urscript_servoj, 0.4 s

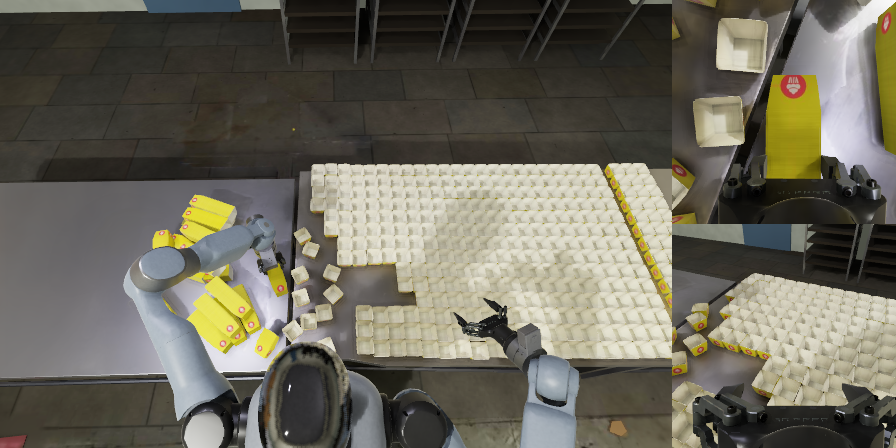R joints -128 52 108 123 49 -34 -51, 298 -444 293, 75 31 -59, 39 -92 0, 103. L joints 134 61 -74 -82 -5 -22 52, 511 186 69, -1 0 -100, -36 93 0, 55. Camera -5 -44 1328, 50 -1 -87, -2 -100 0
servoj([-2.2327, 0.9061, 1.8808, 2.1492, 0.8600, -0.6009, -0.8968]) # right
rq_move(0) # right
servoj([2.3420, 1.0603, -1.2850, -1.4366, -0.0936, -0.3893, 0.9047]) # left
rq_move(120) # left

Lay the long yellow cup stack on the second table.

servoj([2.2302, 1.0310, -1.3078, -1.4865, -0.1613, -0.4195, 0.9873]) # left
rq_move(129) # left
